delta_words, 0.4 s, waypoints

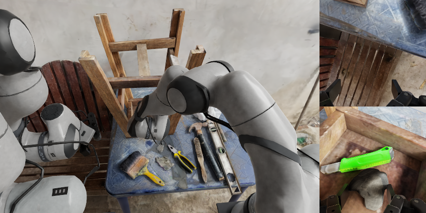R -59 877 743, -18 81 56, 87 -13 47, 68. L -351 786 498, -2 96 26, 37 25 -89, 88. Camera 922, -1 73 68, 100 1 0

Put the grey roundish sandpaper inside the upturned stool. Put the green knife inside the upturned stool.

R left 5 down 7 away 5 tipleft 1 close 40 L down 1 near 1 tipaway 0 open 1
